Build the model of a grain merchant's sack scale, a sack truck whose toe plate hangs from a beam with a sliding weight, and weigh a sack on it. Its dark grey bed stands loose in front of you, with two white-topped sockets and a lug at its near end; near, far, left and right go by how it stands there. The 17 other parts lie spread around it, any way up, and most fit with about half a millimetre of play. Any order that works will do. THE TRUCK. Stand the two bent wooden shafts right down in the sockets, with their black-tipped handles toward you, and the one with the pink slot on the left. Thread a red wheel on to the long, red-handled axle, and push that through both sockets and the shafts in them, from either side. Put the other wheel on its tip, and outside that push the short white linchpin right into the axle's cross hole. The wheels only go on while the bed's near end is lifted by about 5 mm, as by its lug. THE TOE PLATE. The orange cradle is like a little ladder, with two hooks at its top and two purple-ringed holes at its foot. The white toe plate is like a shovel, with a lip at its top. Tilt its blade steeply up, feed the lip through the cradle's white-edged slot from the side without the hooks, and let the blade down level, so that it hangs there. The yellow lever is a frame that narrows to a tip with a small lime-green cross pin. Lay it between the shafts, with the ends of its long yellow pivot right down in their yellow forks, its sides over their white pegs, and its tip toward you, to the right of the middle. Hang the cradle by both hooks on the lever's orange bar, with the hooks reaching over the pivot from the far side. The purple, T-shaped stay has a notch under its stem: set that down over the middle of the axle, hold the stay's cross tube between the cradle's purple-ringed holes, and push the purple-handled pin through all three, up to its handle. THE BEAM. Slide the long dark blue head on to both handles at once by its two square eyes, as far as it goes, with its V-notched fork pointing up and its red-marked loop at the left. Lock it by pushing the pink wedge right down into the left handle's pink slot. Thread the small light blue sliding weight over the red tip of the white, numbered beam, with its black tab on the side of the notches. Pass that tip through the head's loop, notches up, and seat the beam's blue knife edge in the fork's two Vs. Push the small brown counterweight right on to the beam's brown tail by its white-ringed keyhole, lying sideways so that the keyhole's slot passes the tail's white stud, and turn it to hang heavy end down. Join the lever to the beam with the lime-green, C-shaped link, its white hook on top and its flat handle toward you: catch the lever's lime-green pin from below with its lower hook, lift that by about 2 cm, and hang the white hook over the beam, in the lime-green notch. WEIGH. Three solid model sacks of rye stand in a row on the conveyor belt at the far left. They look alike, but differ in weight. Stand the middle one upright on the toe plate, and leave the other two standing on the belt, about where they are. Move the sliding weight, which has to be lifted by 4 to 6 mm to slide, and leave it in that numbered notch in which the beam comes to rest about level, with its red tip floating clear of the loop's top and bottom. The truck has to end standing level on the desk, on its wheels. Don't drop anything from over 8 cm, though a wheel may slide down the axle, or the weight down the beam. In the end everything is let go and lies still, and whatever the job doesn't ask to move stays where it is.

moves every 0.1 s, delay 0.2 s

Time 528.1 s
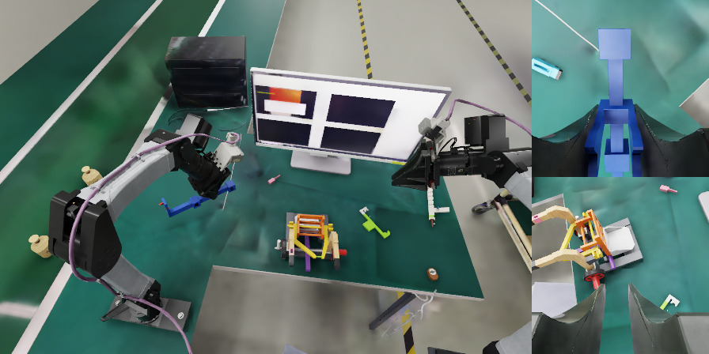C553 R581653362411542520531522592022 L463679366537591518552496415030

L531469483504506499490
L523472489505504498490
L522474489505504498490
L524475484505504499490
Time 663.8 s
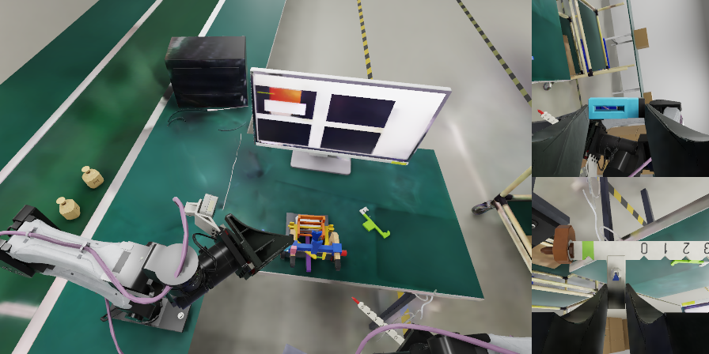C553 R581685279515594530424491565016 L510629303579504561517403485050

R476471534518481497490 L518552515494496497490
R482478529515486496490 L514540512495497499490
R484478532516487493490 L512540512496499500490
R482475535518486491490 L510540514496499498490
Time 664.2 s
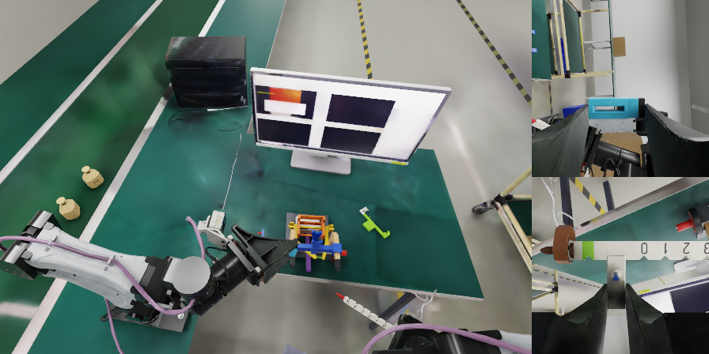C553 R572676285505590542413483546016 L514642306577500563504400495050

R480473536518486492490 L509544515497499499490
R481469538519485490490 L515539510
R482467539520485488490 L521528506498501502490
R483469536520486489490 L521520504
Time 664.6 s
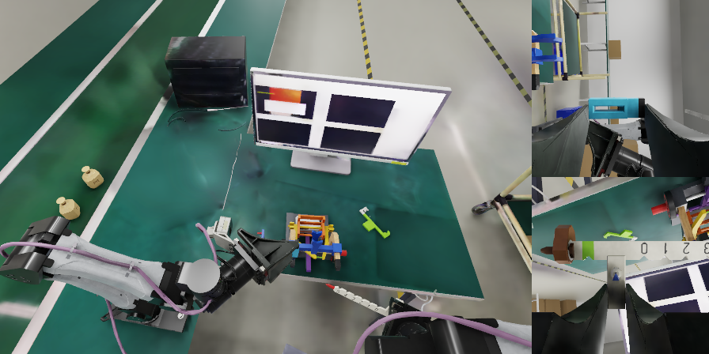C553 R568669293504586551407484533016 L516651310577498564500400498050

R485471534519487488490 L515515503
R488473531518489488490 L509508503
R490474529517491489490 L506504504
R491477526516492489490 L505504504
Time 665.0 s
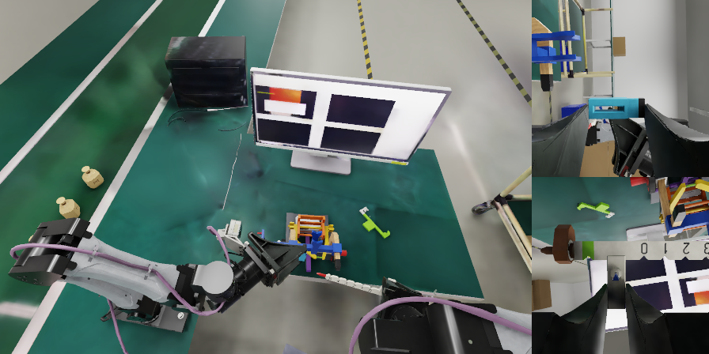C553 R563662300503579561403488520016 L520655310578500562502400498050

R493482521514494491490 L505504504
R494485519513495492490 L504502503
R496486518512496492490 L503498503
R496486518512497492490 L502496502
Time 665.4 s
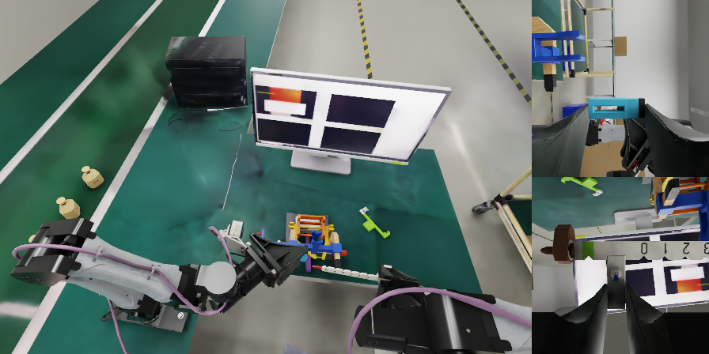C553 R562658304503575566401493513016 L521657310578501563503400499050

R496486517512498493490 L501495501
R496486516512498493490 L501497501
R496486516511498493490
R497487515511498494490
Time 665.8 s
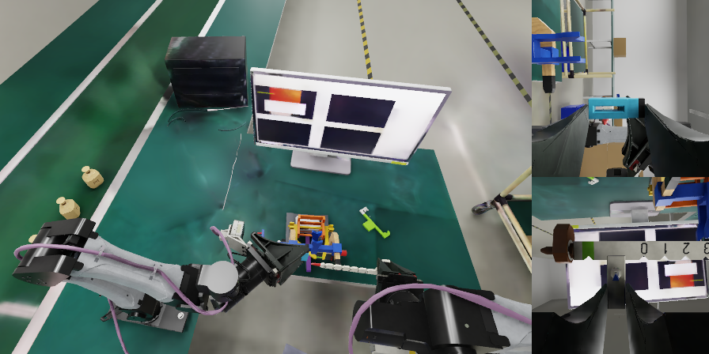C553 R561655307504572569401496509016 L522656310578501563501400499050

R498490514510499495490
R498492512509499495490
R499492511509500496490
R499493510509500496490
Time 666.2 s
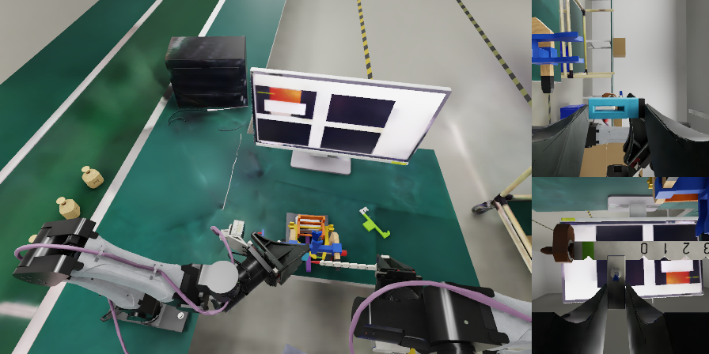C553 R560654308504571570400499507016 L522656311577501563501400499050

R499493510508501497490
R499494509507501497490
R499494507506501498490
R500495504504500499490
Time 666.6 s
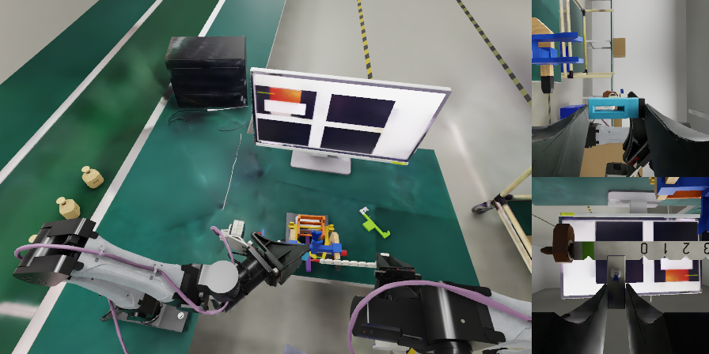C553 R560654309506569572400501507016 L522656311577501563501400499050

R500496502
hold
hold
hold
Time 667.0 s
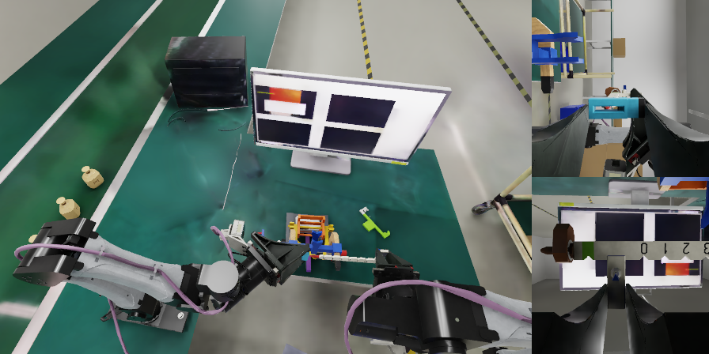C553 R560652311507565575400502508016 L522656311577501563501400499050

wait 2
L500500498
L501500497
L502500496500501500490
L502500496
L501500497
L501500497
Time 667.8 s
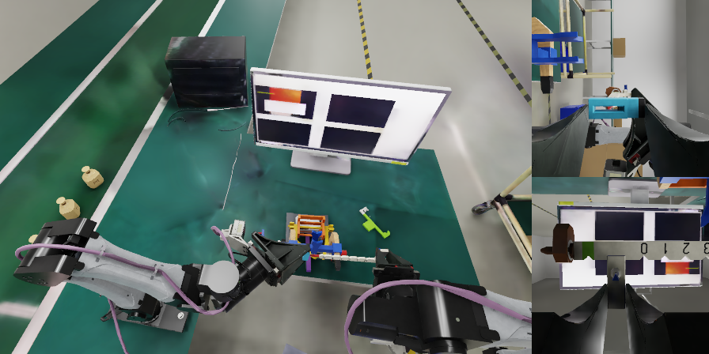C553 R560652311507565575400502508016 L522656311577501563501400499050

L500499497
L500500497
L500499497
L500500497
L500500497
L500500498
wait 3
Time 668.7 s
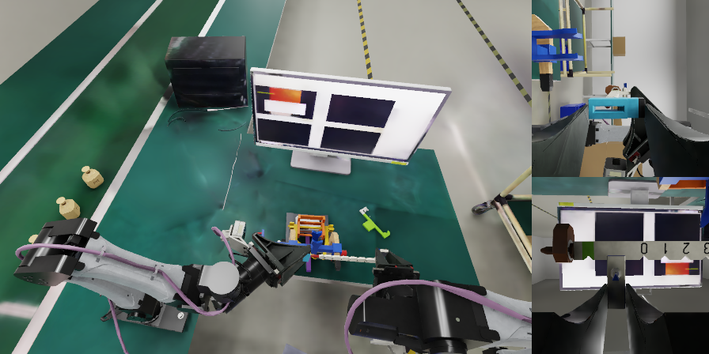C553 R560652311507566575400502507016 L522656310578501563501400499050

L502500500
L504500500
L505500500
L506501500
L506501500
L507500500
L507500500500500501490
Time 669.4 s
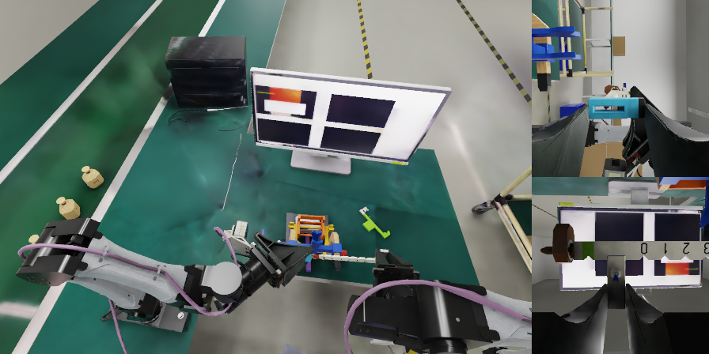C553 R560652311507566575400502507016 L524656310578500563501400499050

L506501500
L504502500
L503504500
L502503500
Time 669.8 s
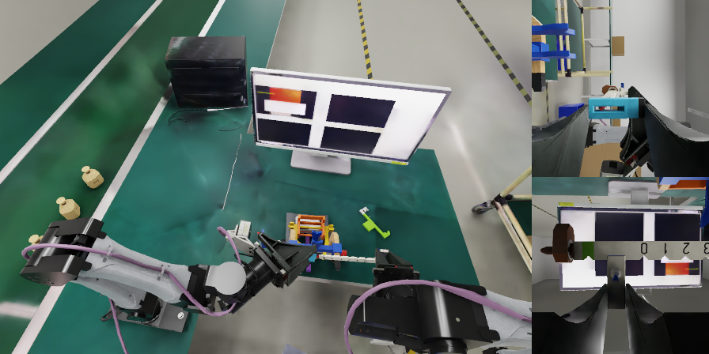C553 R560652311507566575400502507016 L526655309578500563501400499050

L501502500
L501503500
L501503500
L501503500
hold
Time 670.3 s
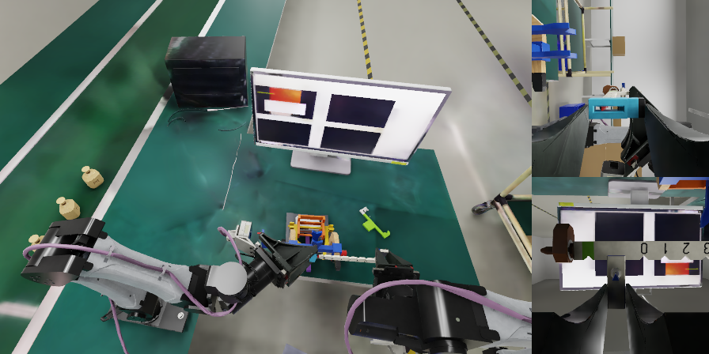C553 R560652311507566575400502507016 L526656309578501563501400499050

hold
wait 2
L506500500
L511500500500500499490
L515500500
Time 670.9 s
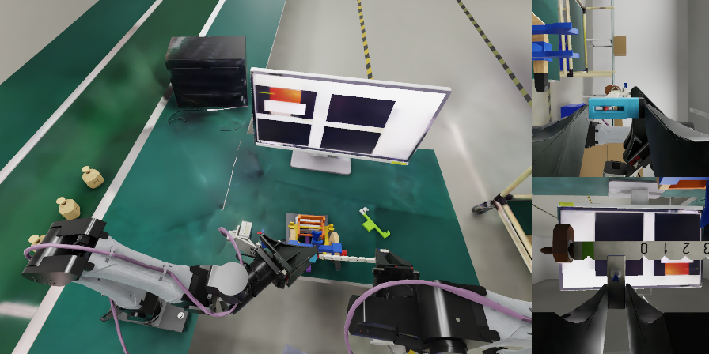C553 R560652311507566575400502507016 L526656309578501563502400499050

L516499501499500498490
L517498501
L517497501498500498490
L515497502498499497490
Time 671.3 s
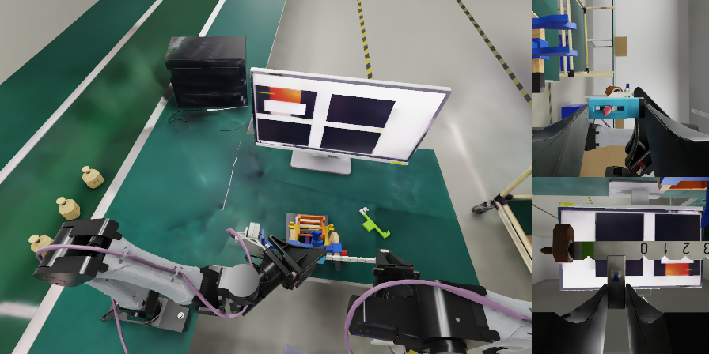C553 R560652311507566575400502507016 L531657309578501563502400499050

L513497502498499497490
L510500502
L506499502
L505498502
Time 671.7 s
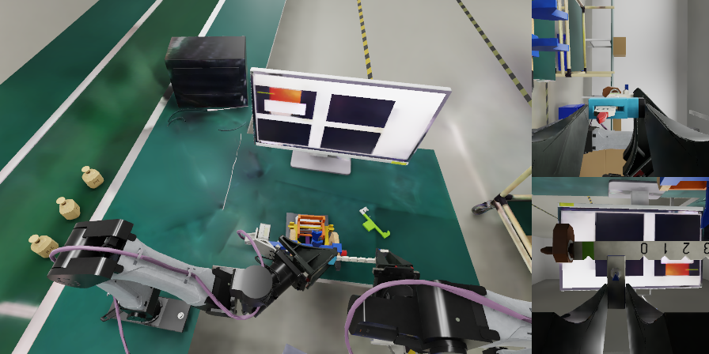C553 R560652310507566575400502507016 L537657309578502563501400501050

L507497502
L508498502
L508498502
L505498502
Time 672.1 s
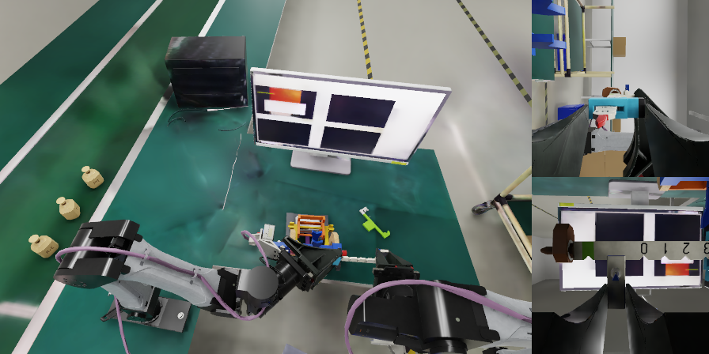C553 R560652310507566575400502507016 L539657308577501563501400501050

L502498502
L501498502
L500498502
L500498502
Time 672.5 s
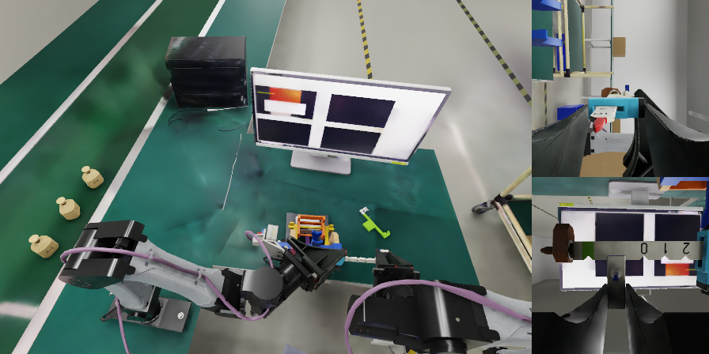C553 R560652310507566575400502507016 L541657308577501563501400501050

L500498502
L500499502
hold
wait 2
L500501500
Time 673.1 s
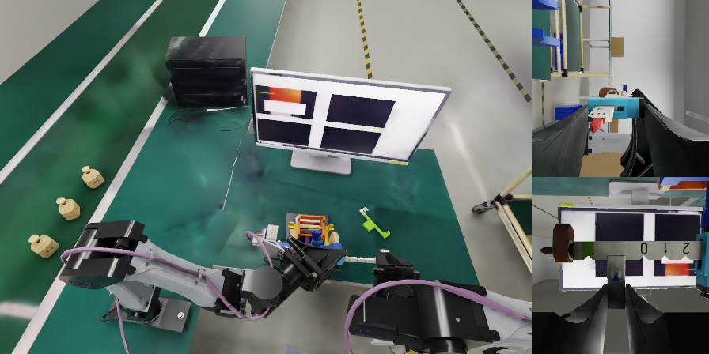C553 R560652310507566575400502507016 L541656308577501563500400501050

L500503500
L500504500500500501490
L500505500
L500505500
L500505500
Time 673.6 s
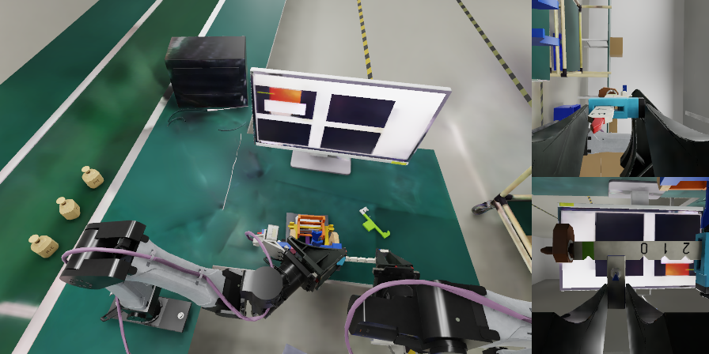C553 R560652310507566575400502507016 L541656308577500563499400502050

L500504500
L499503500
L499503500
L499503500
L499503500
L499503500
L500502500
L500503500
L499502500
L499502500
L499502500
hold
L499502500500500501517
L500502500500500501517
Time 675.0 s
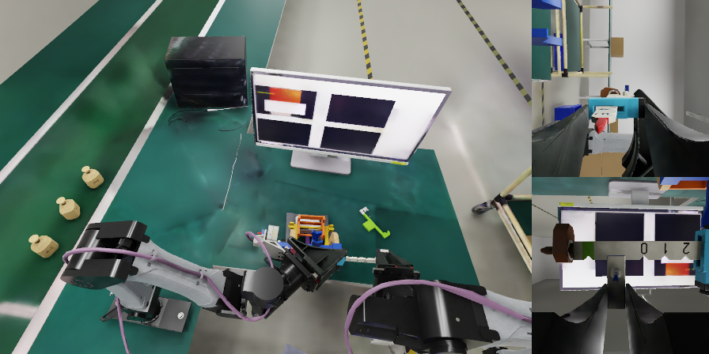C553 R560652311507566575400502507016 L541657308577501563500400502050

L500502500500500501515
hold
hold
hold
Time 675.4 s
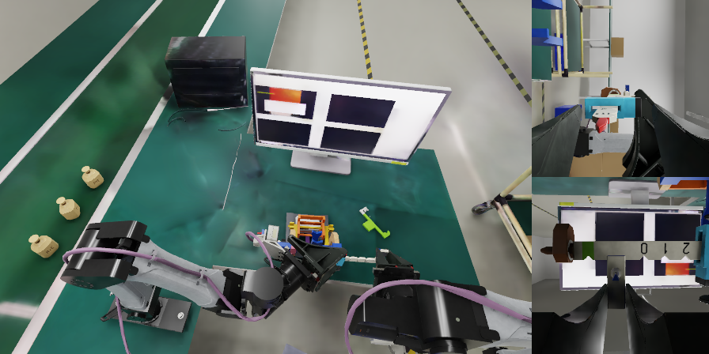C553 R560652311507566575400502507016 L541657308577501563500400502066

hold
L494499493
L488498486500500499500
L478496478
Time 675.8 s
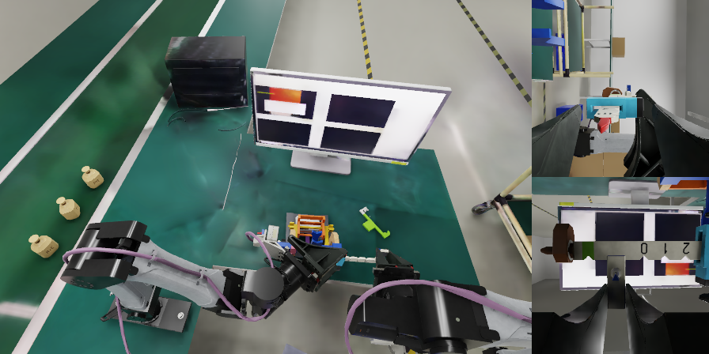C553 R560652311507566575400502507016 L541658308577502563501400501066

L470490472500500497500
L474488479500499497500
R494496504 L470488486501497499500
R488493507501500499490 L464491488502496502500
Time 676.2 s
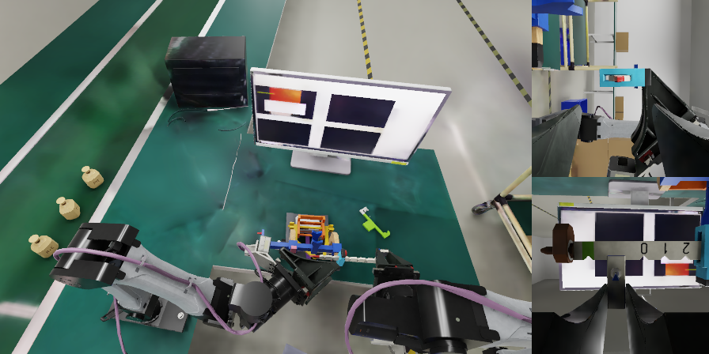C553 R560652310507566575400502507016 L534659300579502561502400501066

R484491509 L460490487503496503500
R477492515501499496490 L458488496506495505500
R471491520500499495490 L457491506509495509500
R471491520501499494490 L460493510509495509500
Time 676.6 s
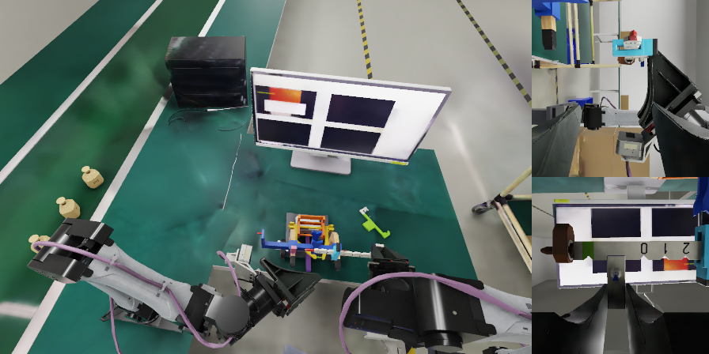C553 R556648313507565576400500508016 L523658295578505562508400498066

R470498522501498494490 L461494511510496510500
R468504524501498494490 L461498511511496512500
R471507524500498493490 L465499511510496511500
R476517519500498493490 L464500513510496511500
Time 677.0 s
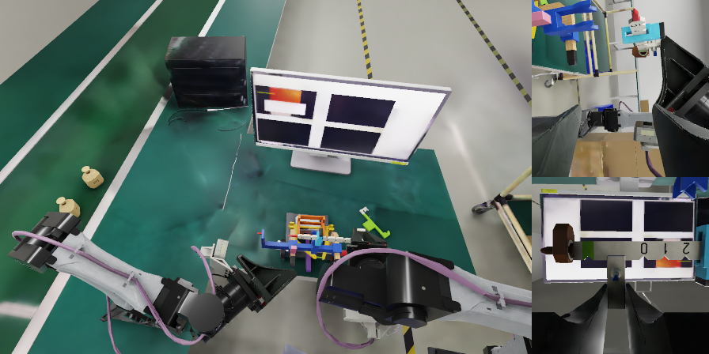C553 R546646321508564576400502509016 L510659299575508565521403488066

R480524514500498494490 L462505514511497512500
R484524510500498495490 L465504513510497510500
R488525506500498495490 L468505512510498510500
R493526504500499495490 L472506511510498510500
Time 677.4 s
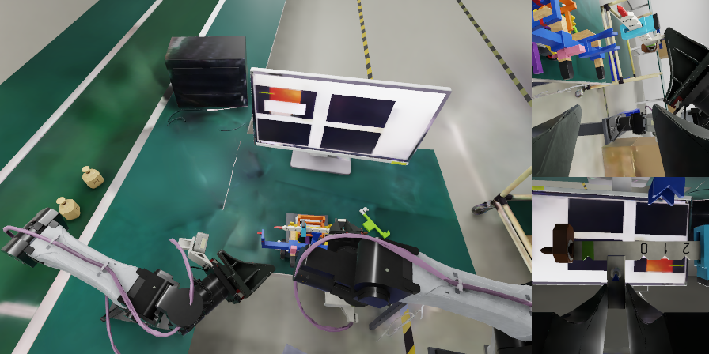C553 R539650327509564577400505508016 L498661303573511568533408479066

R495526502499499494490 L475506510509498509500
R496524501499499494490 L480505508508498508500
R497519501499499495490 L485503506506498506500
R497520501499499495490 L488503505505499505500
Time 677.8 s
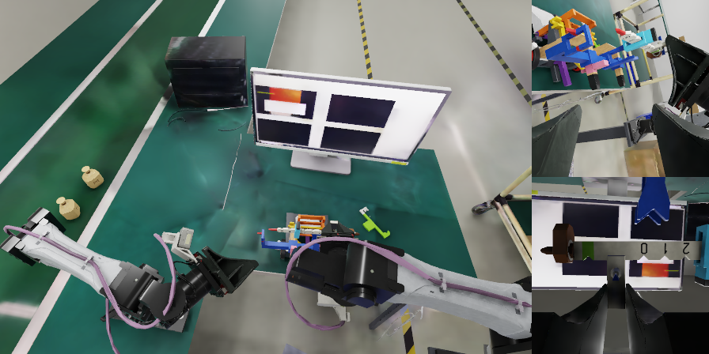C553 R537654328509563577400506507016 L490663307571511570541413472066

R497520501499499495490 L489503504505499504500
R497520500499499495490 L489503504504499504500
R498520500499499495490 L490504504504499504500
R498520500499499495490 L490502504504499503500
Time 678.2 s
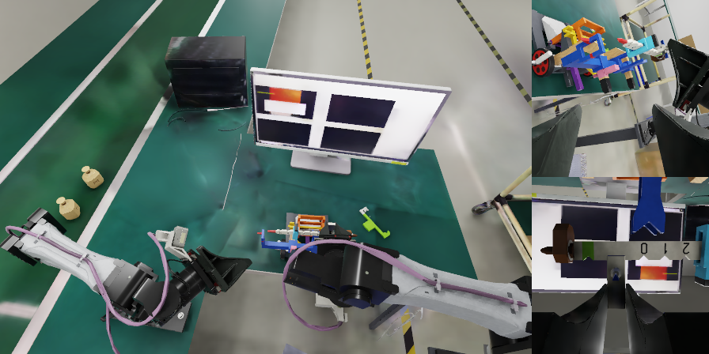C553 R536656328510563577400506507016 L488664308570512570545416470066

R498519499499499495490 L490502504504499503500
R497518499499499496490 L491502504504499503500
R498516499499499496490 L494501503503499502500
R498515499499499496490 L496500502503499502500
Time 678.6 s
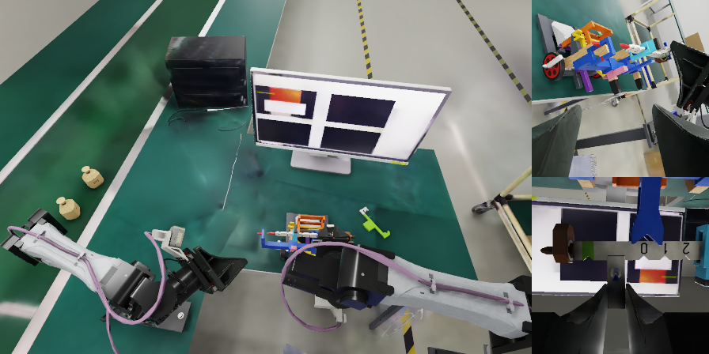C553 R536659328510563577400507507016 L485666309569512571548418467066

R499514499499499496490 L497500501
R498513499499499496490 L497500501
R499513499499499496490 L497500501
R499512499499499496490 L497500501
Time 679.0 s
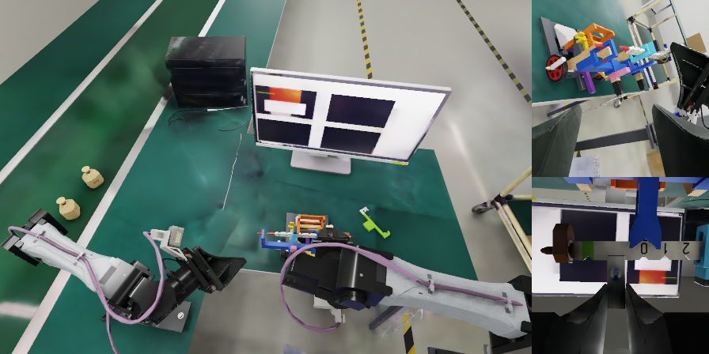C553 R536659328510563577400507507016 L484666310569512571548419467066

R499511499499500496490 L498500501
R499507499
R499503500
hold
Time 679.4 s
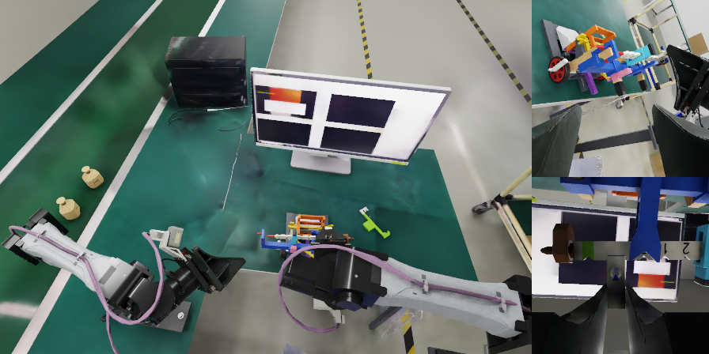C553 R535663328512564576401510507016 L484666310568512572550420466066

R501497500
R500497500
R500497500
R499497500
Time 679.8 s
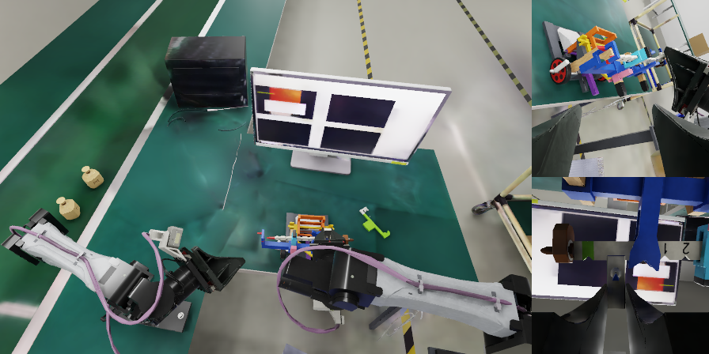C553 R536663328513564576401512507016 L484666310568511572550420466066

R499497500
R499497500
hold
hold
hold
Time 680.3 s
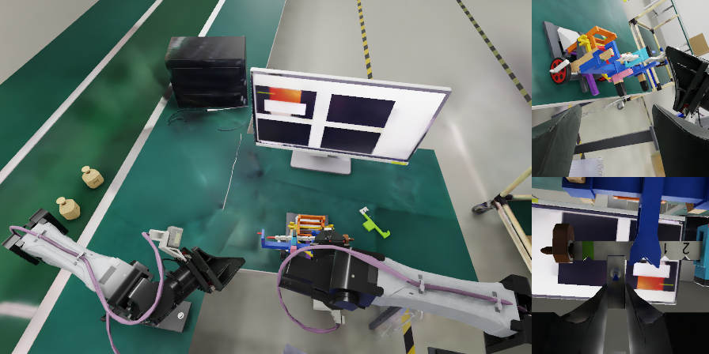C553 R536662328512564576401511507016 L484666310568512572550420466066

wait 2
R496502500
R493502500
R492503500
R492504500499500501490
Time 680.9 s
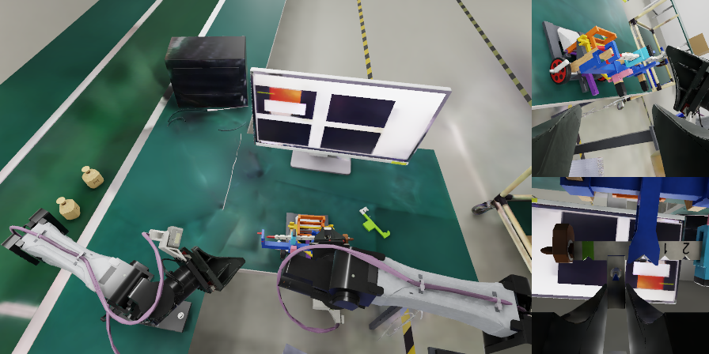C553 R535662328512564576401511507016 L484666310568511572550420466066

R491503500
R491503499
R493504499
R495505498499499502490
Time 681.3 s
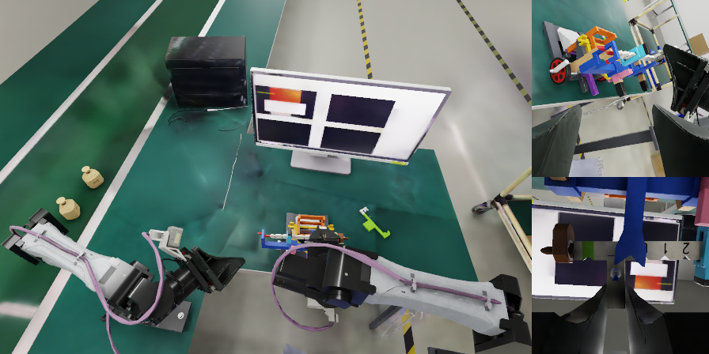C553 R532662329512564576401510507016 L484666310568511572550420466066

R496504498499499503490
R497504497
R500505497
R501504497
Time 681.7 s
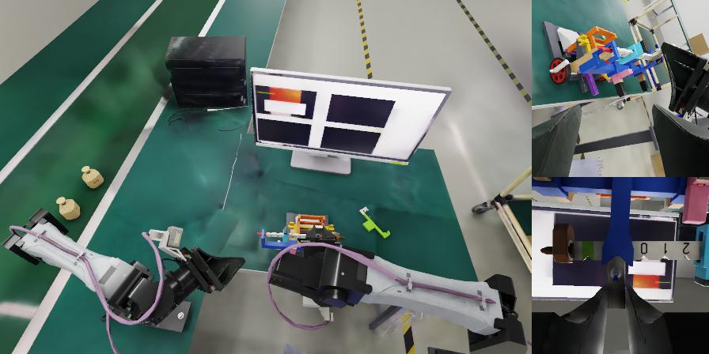C553 R530663330510563577401507507016 L484666310568511572550420466066

R501504497
R501504497
R501502497
R500498497
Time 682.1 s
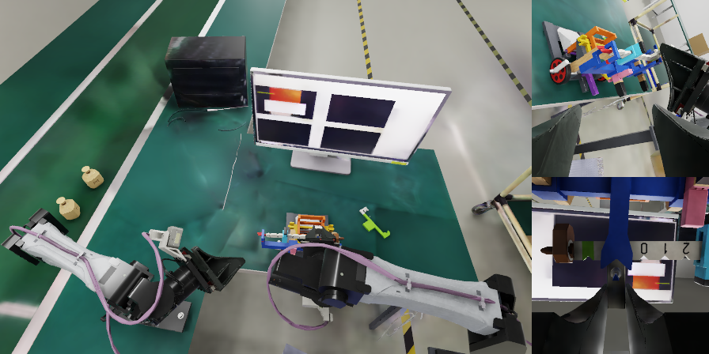C553 R531664329511564576401508507016 L484666310568511572550420466066

R500496498
R500495498
R501495499
R501495499
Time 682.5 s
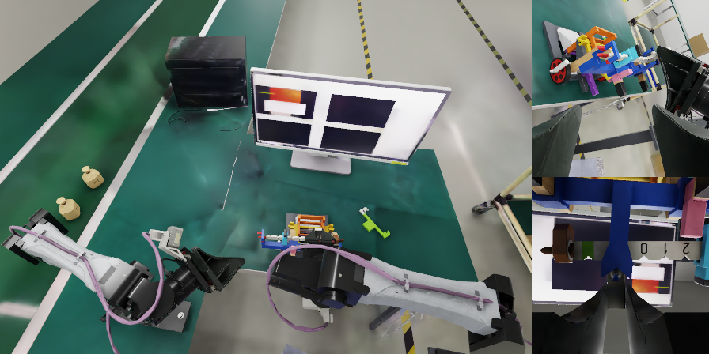C553 R530665329511565576401509507016 L484666310568511572550420466066

R501495499
R501496500
R500497500
hold
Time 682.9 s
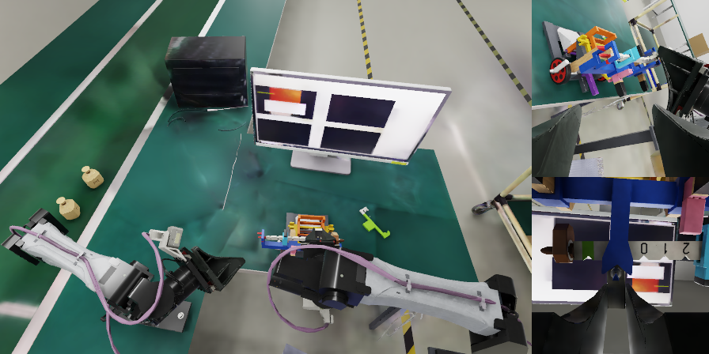C553 R531664329510565576401508507016 L484666310568511572550420466066

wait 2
R499501500
R499502500
R499504500500500499490
R499506500
R499507500500500498490
R499509500
R499508500
R499508500
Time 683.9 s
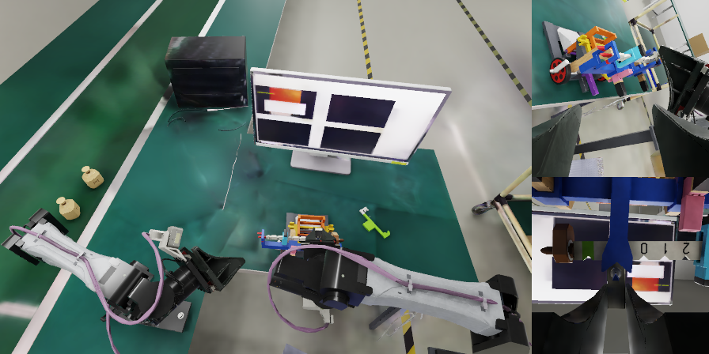C553 R531664328510565576400508506016 L484666310568511572550420466066

R499508500
R499508500
R499508500
R499507500
R499506500
R499506500
R499506501
R499505501
R499504501
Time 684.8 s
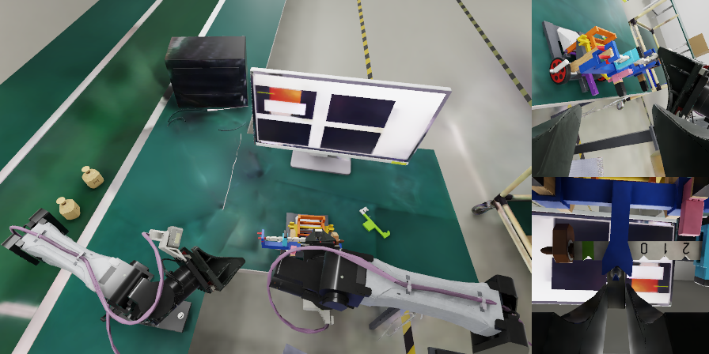C553 R530665328510565576401508506016 L484666310568511572550420466066

R499504501
R499504501
R499503501
R500502501
hold
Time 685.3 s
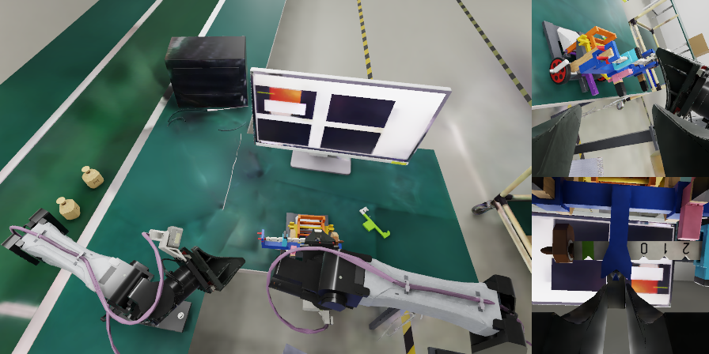C553 R530666328511565576401509506016 L484666310568511572550420466066

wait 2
R500500500500500500514
R500500500500500499512
R500500500500500500510
hold
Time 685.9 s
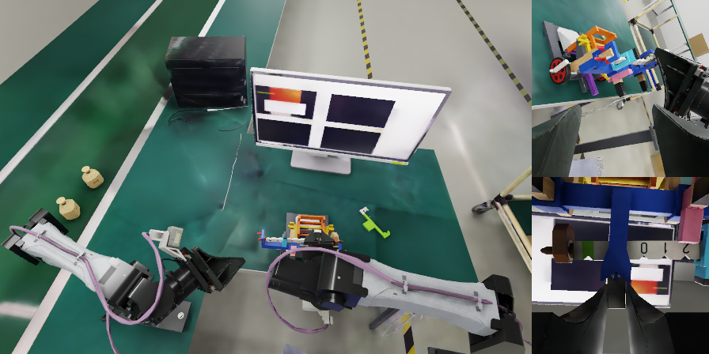C553 R530666329511564576401509506022 L484666310568511572550420466066

R499502499
R499502499
R499496492
R499490486
R499484480
